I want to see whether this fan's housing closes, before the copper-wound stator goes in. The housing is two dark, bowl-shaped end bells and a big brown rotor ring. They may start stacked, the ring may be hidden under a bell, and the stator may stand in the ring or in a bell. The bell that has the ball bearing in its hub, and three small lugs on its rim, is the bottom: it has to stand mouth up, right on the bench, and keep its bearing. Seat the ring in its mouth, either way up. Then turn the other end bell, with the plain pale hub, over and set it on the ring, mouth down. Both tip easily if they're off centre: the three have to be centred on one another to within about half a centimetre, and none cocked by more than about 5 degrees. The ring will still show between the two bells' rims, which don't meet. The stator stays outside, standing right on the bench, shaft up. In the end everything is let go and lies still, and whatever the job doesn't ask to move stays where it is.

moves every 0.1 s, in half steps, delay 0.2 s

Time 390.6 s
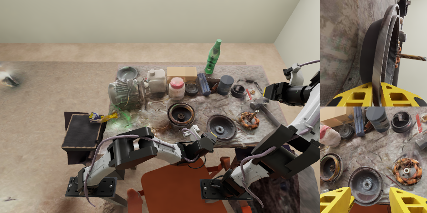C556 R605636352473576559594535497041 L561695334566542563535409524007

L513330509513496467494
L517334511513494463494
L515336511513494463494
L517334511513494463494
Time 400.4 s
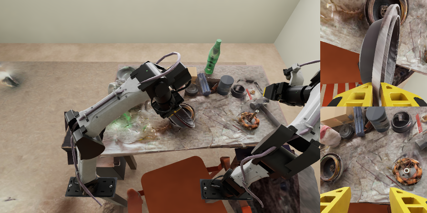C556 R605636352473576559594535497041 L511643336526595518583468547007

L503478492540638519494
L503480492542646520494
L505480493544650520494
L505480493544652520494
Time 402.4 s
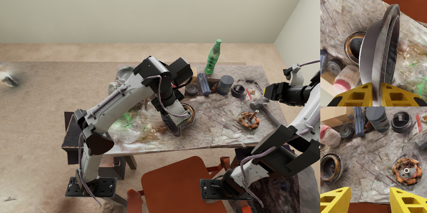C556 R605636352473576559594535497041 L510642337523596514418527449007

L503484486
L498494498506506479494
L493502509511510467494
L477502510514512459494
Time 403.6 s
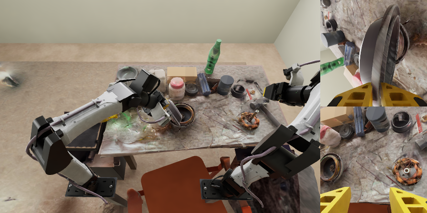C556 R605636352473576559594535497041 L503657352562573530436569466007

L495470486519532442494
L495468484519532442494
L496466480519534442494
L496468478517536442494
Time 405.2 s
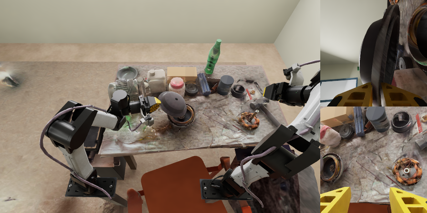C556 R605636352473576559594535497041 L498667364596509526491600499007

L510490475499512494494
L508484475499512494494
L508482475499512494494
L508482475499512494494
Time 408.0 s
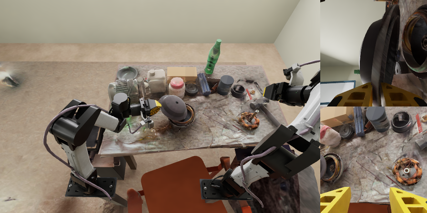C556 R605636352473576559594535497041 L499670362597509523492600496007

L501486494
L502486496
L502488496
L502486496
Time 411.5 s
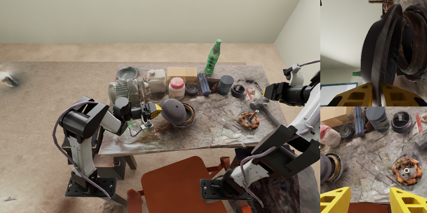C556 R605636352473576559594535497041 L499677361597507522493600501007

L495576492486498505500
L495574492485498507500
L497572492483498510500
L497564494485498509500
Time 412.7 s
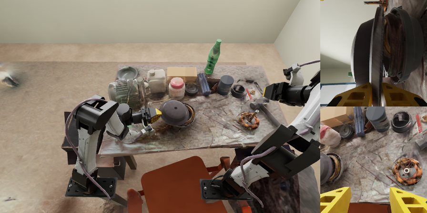C556 R605636352473576559594535497041 L499687361598505521495600500007

L500538500491496507500
L500536500493496507500
L500536500493496507500
L502536500493498507500
L500536500493496507500
L500536500493496507500
L502536500493496507500
L502536500493498507500
L500536500493498507500
L500536500493496507500
L502536500493496507500
L502536500493498507500
L500536500493496507500
L502536500493496507500
L500538500491496507500
L500536500493498507500
L502536500493498507500
L502536500493496507500
L500536500493496507500
L500536500493496507500
L502536500493498507500
L500536500493496507500
L500536500493496507500
L500536500491496507500
L500536500493496507500
L500536500493496507500
L500536500493496507500
L500536500493496507500
L500536500493496507500
L502532500493498507500
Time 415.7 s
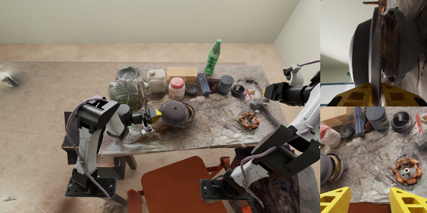C556 R605636352473576559594535497041 L499688361598505521495600499007

L502524500494498505500
L502520500494498505500
L500520500494498505500
L500520498494498505500
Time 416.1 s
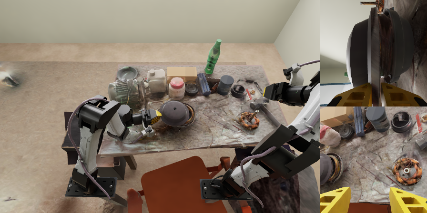C556 R605636352473576559594535497041 L499690360598506521494600499007

L500520498494498505500
L500520498494498505500
L500520498494498505500
L500520498494498505500
L500518498494498505500
L500514498
L498510498
L498508500
L498508498
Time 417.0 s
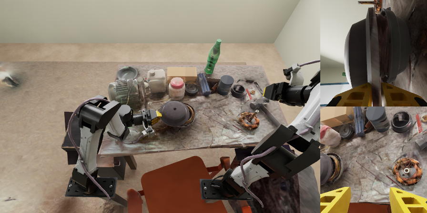C556 R605636352473576559594535497041 L499691360597508522493600498008

L498514498
L500520498494500503500
L500520498494500503500
L498514498
L498512498496500502507
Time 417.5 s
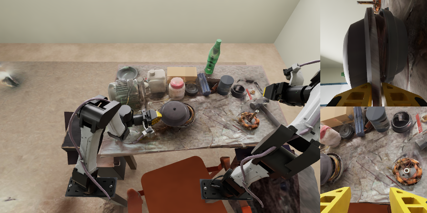C556 R605636352473576559594535497041 L499692360597508521492600497008

L498510498
L508488501502500498500
L516464505505500493500
L527468506503500494500
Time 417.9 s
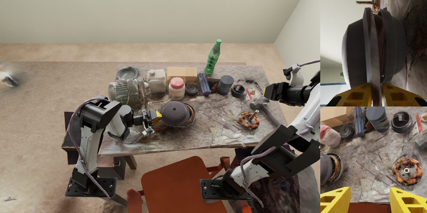C556 R605636352473576559594535497041 L499692360597509521492600497008

L535472509504500496500
L537478513
L535480513
L523482512
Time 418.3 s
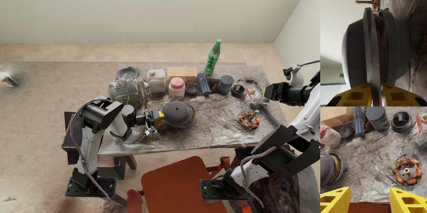C556 R605636352473576559594535497041 L504692361597509522491600497008

L519486510500498496500
L519490510
L521490510
L515490511
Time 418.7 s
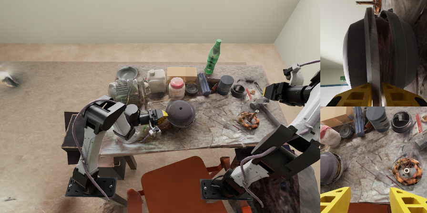C556 R605636352473576559594535497041 L508692362597509522492600498008

L507484509
L507484507
L505490508500500498500
L505496508
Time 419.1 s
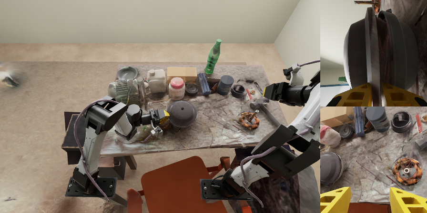C556 R605636352473576559594535497041 L509693362597509522491600498008

L505502508498500498500
L505504508
L503504506
L503504506
L502504504
L502504504
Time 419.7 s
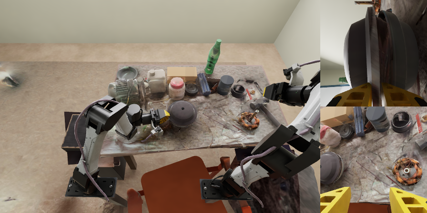C556 R605636352473576559594535497041 L509693362597509521491600498008

L500504504
L500504504
L500504504
L500504504
L500504502496498500515
L500504500496498500515
L486508495496498500509
L469514491492498503500
L457516488492500503500
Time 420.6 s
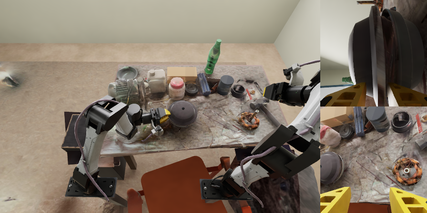C556 R605636352473576559594535497041 L510691363597507522493600500021

L448514484492500503500
L444506485494500501500
L445494487
L441458487497496506500
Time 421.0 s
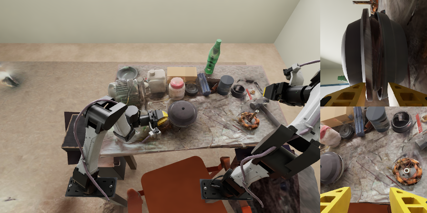C556 R605636352473576559594535497041 L505695360597511523490599496022

L436426486495488514500
L435382490504482518500
L436362500512478517500
L451398508515482511500
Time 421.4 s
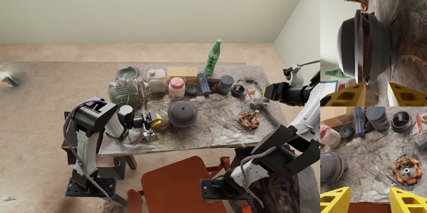C556 R605636352473576559594535497041 L496691356594524524479597485022

L469438511518488502500
L479482508508492501500
L480494506502494500500
L482490504
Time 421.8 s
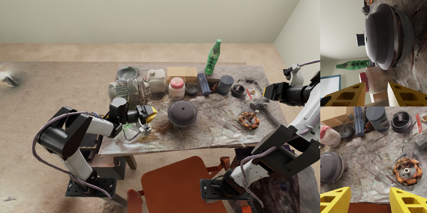C556 R605636352473576559594535497041 L492679357591527531475596489022

L484490501
L484490501
L484488501
L484488501
L484488501
L484488501
L484488501
L484488501
L484488501
L484488501
L486488501
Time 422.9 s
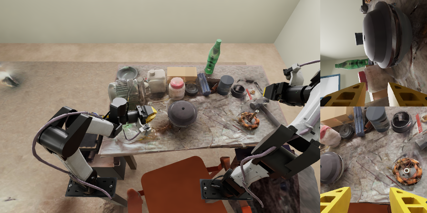C556 R605636352473576559594535497041 L492680357591528532474596489022

L488486499
L490486499
L490486499
L490486499
L490486499
L490486499
L490486499
L490486499
L494486499
L498488498
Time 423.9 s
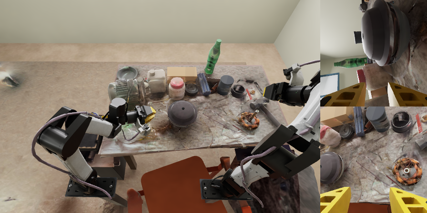C556 R605636352473576559594535497041 L491680358590528533474596489022

L500492498
L500494498
L500494498
L500494498
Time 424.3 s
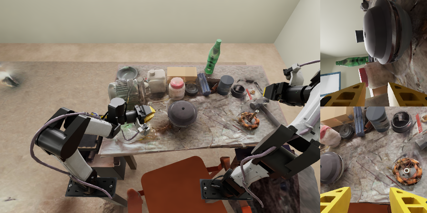C556 R605636352473576559594535497041 L490679358590527534475596489022

L500496498
L500496498
L500496498
L500496498
L500496498
L500496498
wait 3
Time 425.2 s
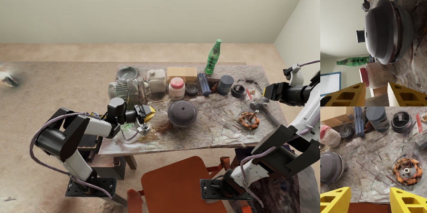C556 R605636352473576559594535497041 L490678357590526533476596489022

done
